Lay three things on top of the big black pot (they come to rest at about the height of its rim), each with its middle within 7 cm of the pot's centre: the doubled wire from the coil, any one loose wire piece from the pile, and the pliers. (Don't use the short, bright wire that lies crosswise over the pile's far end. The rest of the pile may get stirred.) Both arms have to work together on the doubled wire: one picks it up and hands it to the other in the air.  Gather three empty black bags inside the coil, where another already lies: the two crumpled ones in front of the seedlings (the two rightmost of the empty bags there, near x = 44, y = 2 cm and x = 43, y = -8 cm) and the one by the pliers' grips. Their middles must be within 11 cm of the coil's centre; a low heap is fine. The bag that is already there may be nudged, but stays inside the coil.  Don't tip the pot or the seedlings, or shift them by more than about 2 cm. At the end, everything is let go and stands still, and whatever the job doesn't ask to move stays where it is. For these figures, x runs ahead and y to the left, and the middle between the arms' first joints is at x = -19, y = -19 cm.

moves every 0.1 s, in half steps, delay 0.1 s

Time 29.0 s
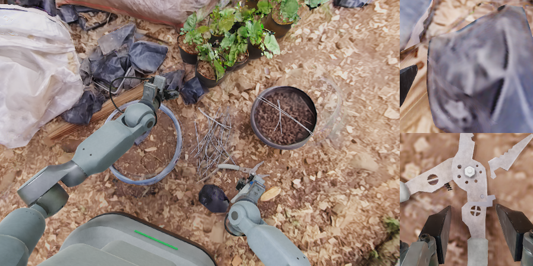C583 R550799236520592533583502444043e579669161 L466789342523574563595499467101e393701232

hold
hold
hold
hold
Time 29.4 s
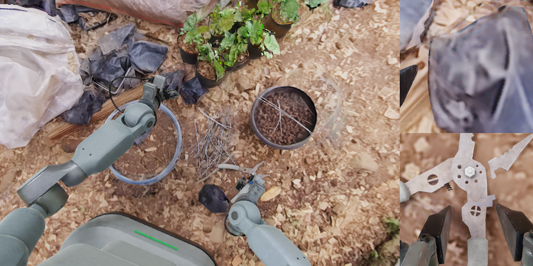C583 R550799236520592533583502444043e579669161 L466789342523575563595499467101e393701233

R500500500 L505512507
L509522515
L509528518
L507530516499498502500
R500502500500500500460 L502518510499498502460
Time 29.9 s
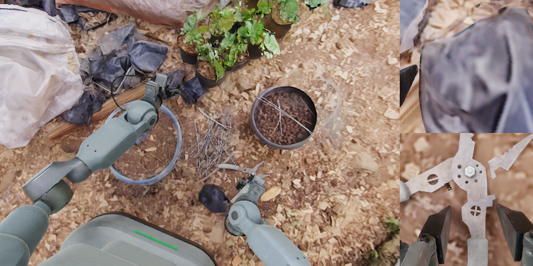C583 R550799236520592533583502444043e579669161 L468793345523574563595498468101e397700235

R500502500500500500460 L500508503500500500460
R496500502502500501467 L498502499500500500460
R500498500502500501479 L495504496499500502460
R500498500500500500479 L497504497499500502460e491494511
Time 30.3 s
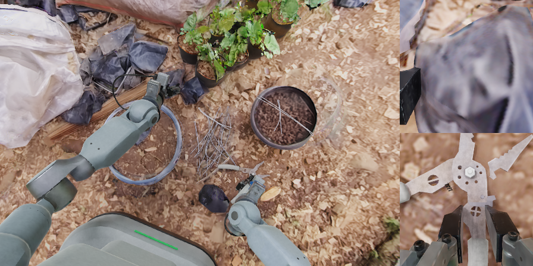C583 R550799236520592533583502444021e579669161 L468794346523574563595498468083e398700236

R502498501500500500479 L497504497499500502460e491494511
R504472495 L495484491
R509446489 L491464482
R510432490 L494448485
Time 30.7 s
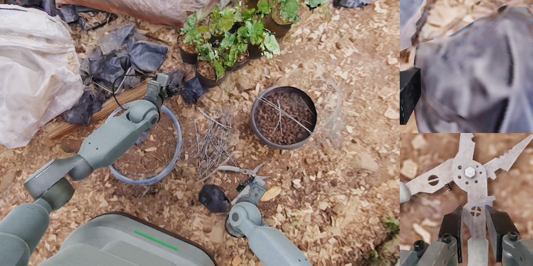C583 R551795233520593531583501444021e581666159 L467792344521575562595499468083e395700236

R507430495 L500442487
R505432497 L501442486
R508432496 L498444483
R503456503e507480475 L500464490
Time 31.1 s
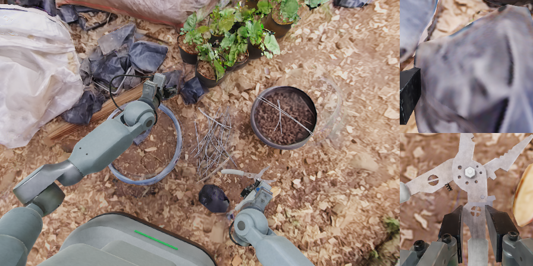C583 R553782230520593531583501444021e584659154 L466781341521575562595499468083e390700233

R501480508e500498484 L505486497e487494507
R498494506 Le491494511
R501496506
R502494507
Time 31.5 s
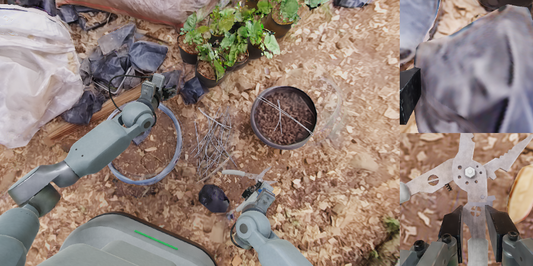C583 R552780230520593532583502444021e585658152 L466780340522575562595499468083e387699232

R502494507
R501496506
R502498504
hold
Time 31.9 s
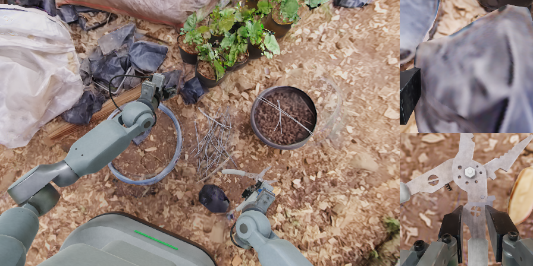C583 R552780231520593532583502444021e585657151 L466780340522575562595498468083e387699232

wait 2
R509474515504498498490 L495500483501498498490
R516448528509494495490 L492500468500496500490
R518434538511494493490 L491506454499494502490
R514436537509494495490 L494502457500494500490
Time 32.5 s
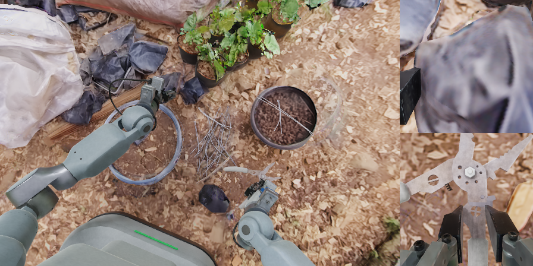C583 R556772235522590537584502446021e587654150 L464779336520575564596500471083e385700229

R514436537509492495490 L497502456500496497490
R517436537509492495490 L494502457500496497490e481502476
R517436537509492495490 L491502457498494499490
R517436540511492496490 L492504452499494502490
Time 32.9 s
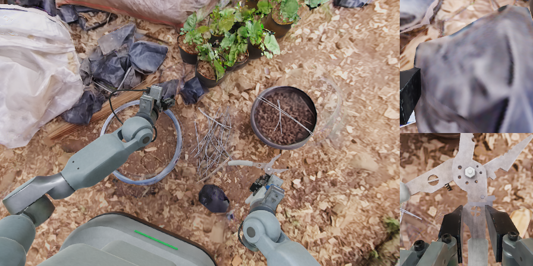C583 R559759243523587544587502451021e588649148 L462780328518574564597499475082e383701223

R517444537511494496490e501486483 L495504455
R518446541511494493490e501490486 L496504448500496497490
R520448542511492493490 L493502442501492498490
R513468529505494497490 L493504458
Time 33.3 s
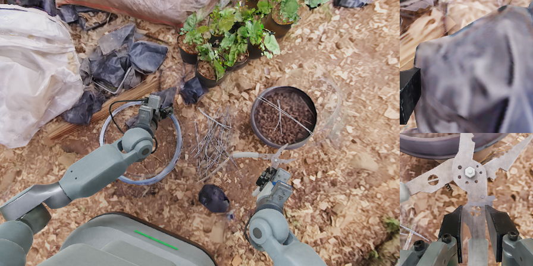C583 R563748251524582552589502455021e589645146 L460780318515574566598499479082e380701217

R517472532504496498490 L499502458498496499490
R518468541504494498490 L492500450498494499490
R530462555500494500490 L489506434498492499490
R534468556493494502490 L489504434500492500490
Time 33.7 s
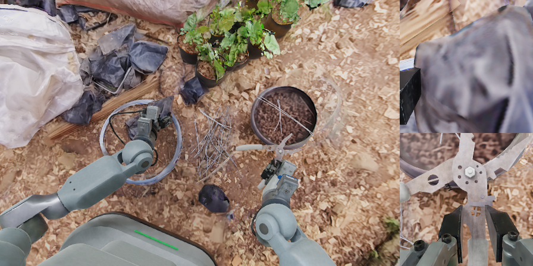C583 R566742258522582553591502459021e590644147 L458780309512574566599499484082e378702210

R535474565493496502490 L492504434498492499490
R535480567493496502490 L493504432498492499490
R535490567492494504490 L492510434500492500490
R538496567492496504490 L493518432498492499490
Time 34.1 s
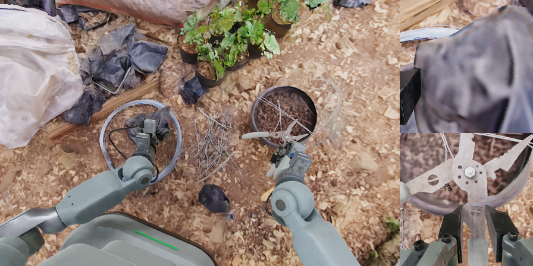C583 R572739270517586549593502464021e590645155 L456781297508574567600499490082e377702202

R539498566492496504490 L494532441
R538498564492496504490 L494542451
R527498540 L494532472
R522504533496498502490 L496534479
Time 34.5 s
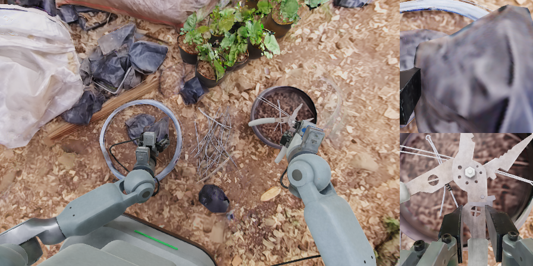C583 R578738281515588545594502466021e590647164 L454787288507575566600498492082e377701196

R516516534492496504490 L501534486
R521514538493498502490e501484552 L498536483
R518518522e504476539 L499526489
R514520509 L501516496
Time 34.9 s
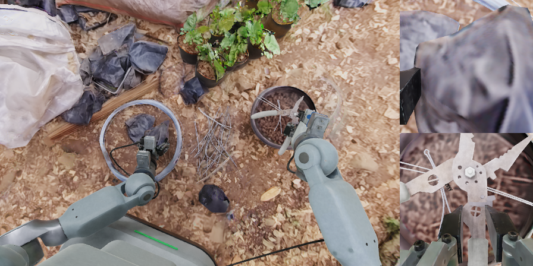C583 R580741287512590542595502468021e589647171 L453793286507574566600498492082e377702196

R504524501 L503510497e499500514
R500520503 L504508498e497500516
R500520503e502484517 L500508500
R500518503e504478521 L498508499
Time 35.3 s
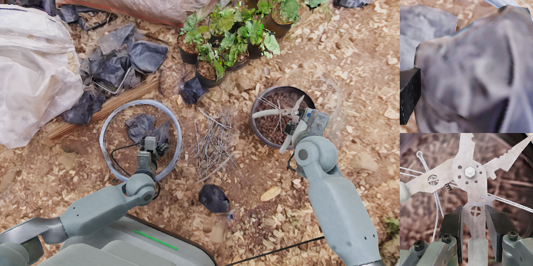C583 R581745288512590542595502468021e589646174 L454794285507574566600498492082e377702198

R503516503 L498508499
R503512503 L501508498
R502508501500500500519 L501506498500500500520
R500506500500500500519e503482513 L503504497500500500520
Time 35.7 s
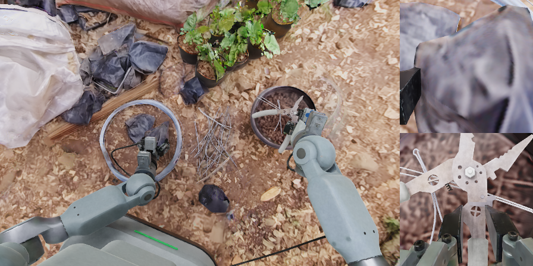C583 R581747288512590542595502468023e590643176 L453795286506574567600498492084e377702198

R498506499499500502516e503482513 L504504498500502500517
R501506496497498500505 L504502498500502500506e498500509
R501506496
R499506494
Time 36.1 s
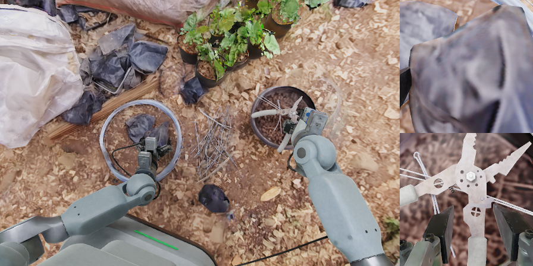C583 R581747289512590542595502469039e590641177 L454795285507574566600498492101e377702198

R498504496
R500504497
hold
hold
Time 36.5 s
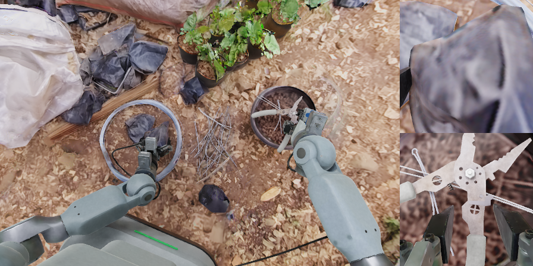C583 R581748288512590541595502469039e590641176 L454795285507574567600498492101e377702199

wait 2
R495470496514492496500 L500474500
R494440492528486492500 L500450500
R477448474525480495540 L506434502
R456470462517474498540 L508432506
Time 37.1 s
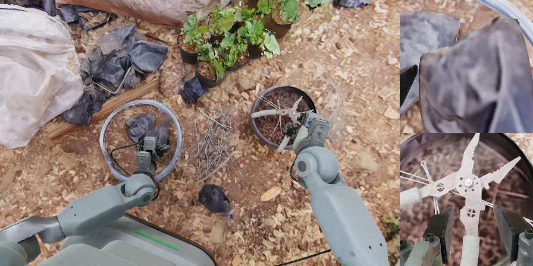C583 R581739287511583555597502478050e592638168 L454788285506575566600499491101e375701199

R444494452508474499540 L513440516500502497500
R444508449503478500532 L516450521500506497500
R440516451502478501520 L515462525501512498500
R444516452502476501510 L517472527503518500500
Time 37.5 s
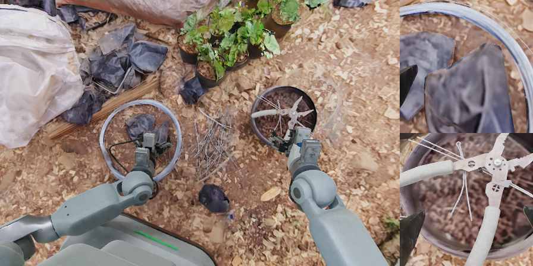C583 R570739278501580560600502495099e593635158 L456779288510575565599498487101e372699201

R446516449502476501500 L518480528503522500500
R448516450503478500500 L523484529501522498500
R446520449503478500500 L524488530501522498500
R446522449502478501500 L525490533501522498500
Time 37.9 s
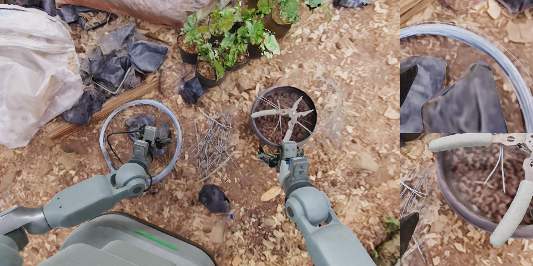C583 R559742269491579561599501513100e592634152 L460776294521574564596498471101e368697208

R449526448502478501500 L523494532501522498500
R452526448502478501500 L522496533503522500500
R453532446497480500500 L522496533503522500500
R456532449494482498500 L522496533502522501500
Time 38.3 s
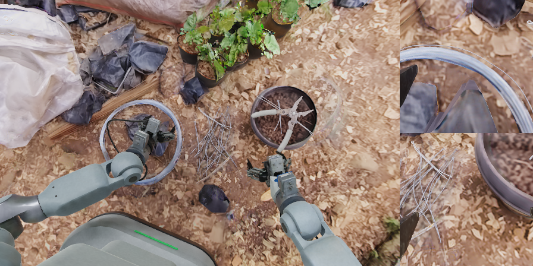C583 R550747259482579559596501528100e592633148 L466775301532573560590497456101e365694216

R455532451494484498500 L521496535502520501500
R456536449494484498500e496514489 L521494535501520498500
R456540449494482498500e496518492 L519496534501522498500
R460540452493484499500 L518496535502522501500
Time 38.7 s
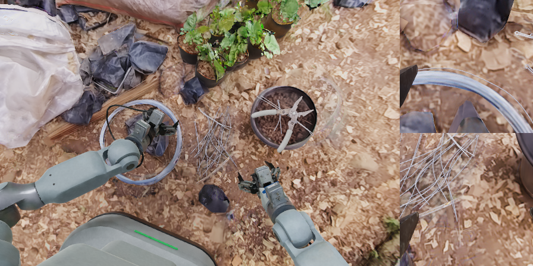C583 R542755249477582553592500540100e592635148 L470774307541572555582497443101e365692225

R461540453494484498500 L521498535502522501500
R464542450494484498500 L523496535503520500500
R464544450494484498500 L518498535502520501500
R465542451494484498500 L520498532502522501500
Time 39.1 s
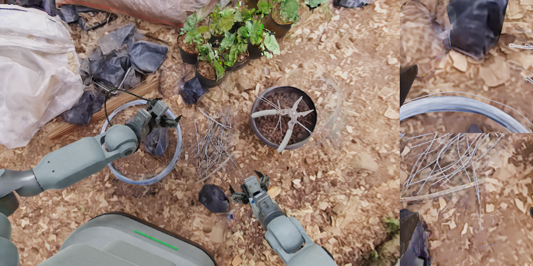C583 R534763240473584547587500550100e591638149 L475773314550572549572497431101e365689233

R462542451496484499500 L518496535502522501500
R464542450496484499500 L519498534502520501500
R464544450494484498500 L518500535503520500500
R465544451494484498500 L520502532501522498500
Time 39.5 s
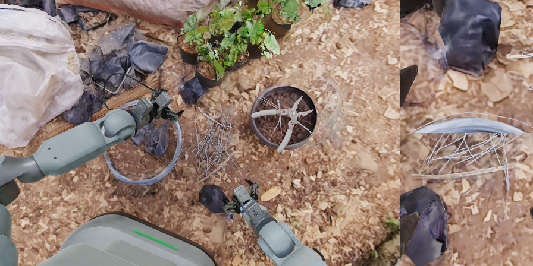C583 R527771230469586541580501560100e591641151 L480772320557571541560498420101e368686242

R465546454494484498500e492530506 L516510531502520501500
R468548453494484498500e492532506 L516512531502520501500
R472546459494488498500 L520518519497516503500
R478540467495490496500 L517520517498510506500
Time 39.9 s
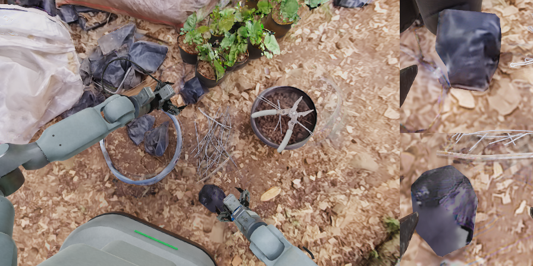C583 R520780221466588534573502568100e590646153 L483775326562572533549498413101e372684248

R483534473495492496500 L517516511499506504500
R490520484 L509510505
R494516488498496499500 L506510502499504502500
R493518487500496497500 L508512499
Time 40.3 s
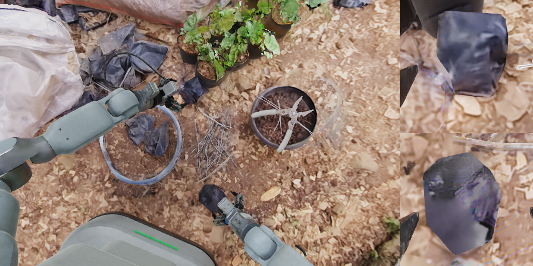C583 R518785218467589531570502571100e589650156 L485777327561573530546499411101e376684251

R491518485498496499500 L510510500499504502500
R492516488 L510510498
R496514492498496499500 L509508502499502502500
R495512491 L508508499
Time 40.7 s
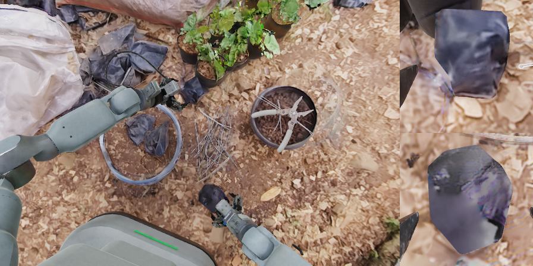C583 R517788216467590529568502573100e588652157 L486779328561574529545499410101e378684253

R493512489498496499500 L508506499499504502500
R493512489 L507508498
R497508495 L506504499
R500504497 L505502497
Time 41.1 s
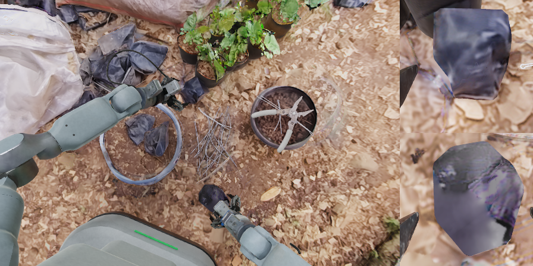C583 R516790214467590527567502574100e588653158 L487780329560575528543499410101e380684254

L507500495
L507500495
L503500497
hold
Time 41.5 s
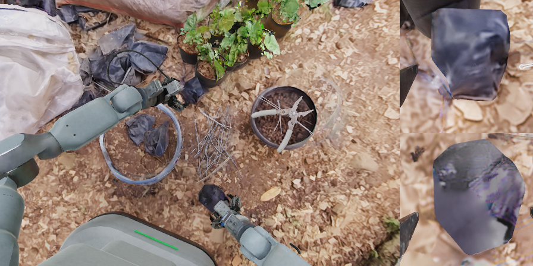C583 R516790214467590527567502574100e587653158 L487780328561575528543498410101e380684254

hold
R500506500 L503504503500502500500
R500512500 L505508507500506500500
R500512500 L504508508
R501512498498502499500 L501508511500502500500
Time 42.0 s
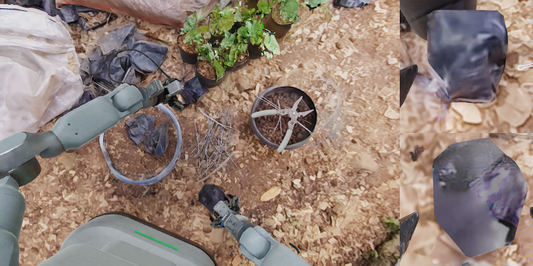C583 R515792214467590528567502574100e587654158 L488781329561575526541498409101e382684255

R500514497 L504510508500504500500
R500514497 L504508508
R500514500500502500500 L502508510500502500500
R502514501 L505510507
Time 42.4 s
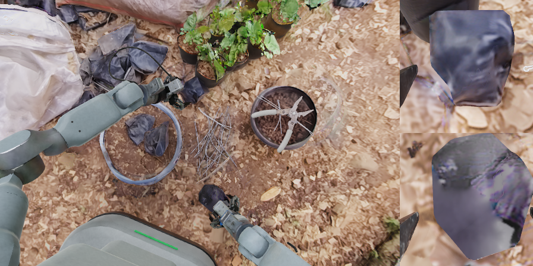C583 R515794214467590528568502574100e586656159 L490783330562574524538498408101e385684256

R500512500500504500500 L504510508502502501500
R502512501 L505510507
R500514500 L506510505
R502512501 L505510504
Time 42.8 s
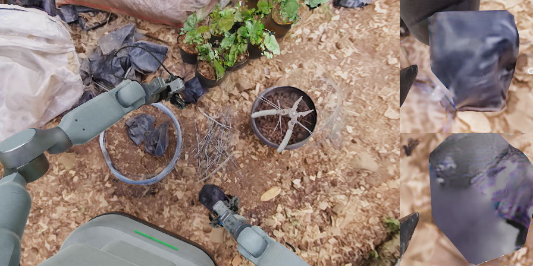C583 R515797214468590528569502573100e586658160 L491785331562574524537499407101e387685257

R502512501 L505510504
R500514500500502500500 L506510505
R500514500 L507508504
R500510500 L506510505
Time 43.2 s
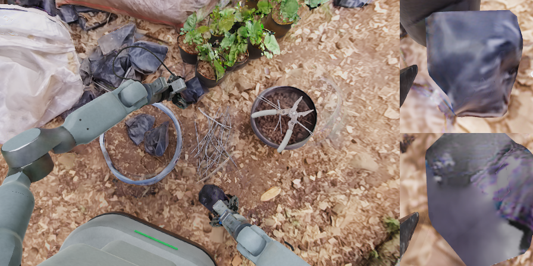C583 R515800214468590528569502572100e585659161 L492787332562575524537499407101e390685257

R502506501 L508510506
L506508505
R502504501 L505508504
R500504503 L506510505
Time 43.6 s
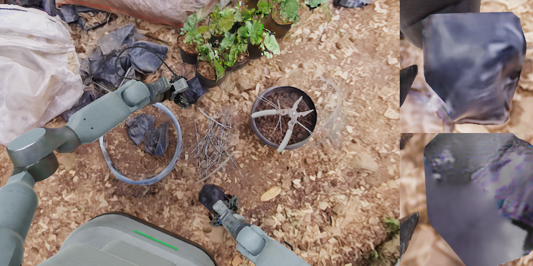C583 R515801214468590528569502572100e584660161 L494788332562574524537499407101e393686257

L505510504
R500504500 L506510505
R500504500 L506510505
R500504500 L506508505
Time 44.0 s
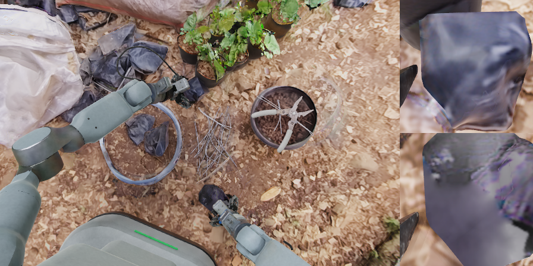C583 R515801214468590528569502572100e584661161 L496790333562574524537499407101e396686258

R502504501 L505510504
R502504501 L506512505
R502504501 L505510504
R499504502 L502504504
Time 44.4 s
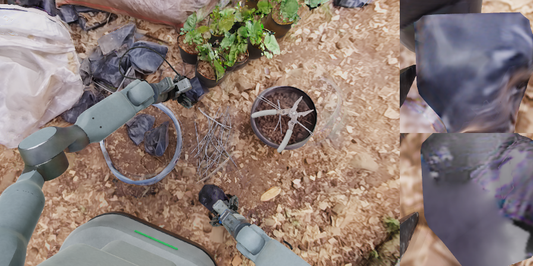C583 R515802214468590528569502572100e584661162 L497792333562574524537499407101e399687258

R499506502 L497500503
R500506500
R501506498
R500500500
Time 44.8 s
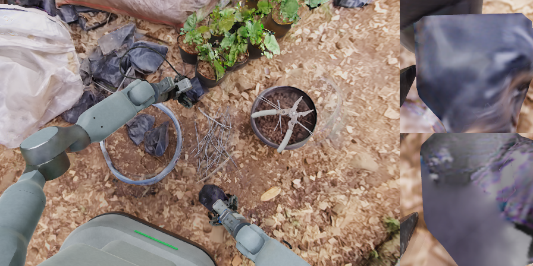C583 R515803214468590529569502572102e584662162 L497792334562575524537499407101e400687258

hold
R500498500
hold
hold
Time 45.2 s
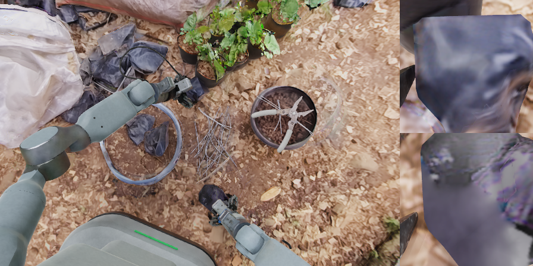C583 R515803214468590529569502572102e583662162 L497792334562574524537499407101e400687258

hold
R500494500500500500486 L500500500
R500488500502500501486
R502490501502500501460 L500500500500500500460
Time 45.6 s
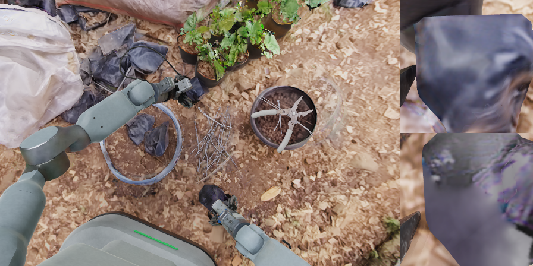C583 R514802214468590529569502572090e584661162 L497792334562574524537499407101e400687258

R502496501500500500460 L500502500500500500460
R500498500500500500460 L500502500500500500460
R501502493498500499460 L500502500500500500460
R499504489497498500460 L501500498500500500460
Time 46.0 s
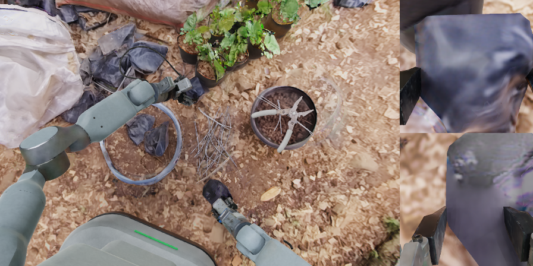C583 R515800216468590530570501572049e584660161 L497792334562574524537499407083e399686258

R498504490497498500460 L501500498500500500460
R499472492498500499460 L491470495
R502440491498500499460 L479440491
R499416502 L478420492
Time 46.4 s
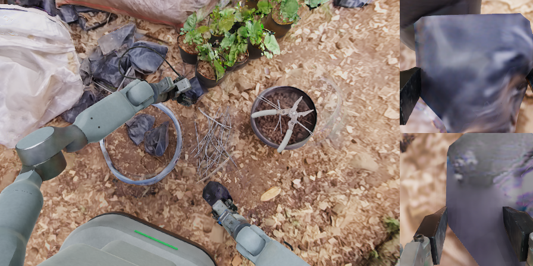C583 R515796213468591528569502572049e586657159 L494788333561576524538499407083e394685258

R495412509 L488416490
R494446508 L500446490
R495478509e501494486 L507476495
R499496504e498502490 L504496495
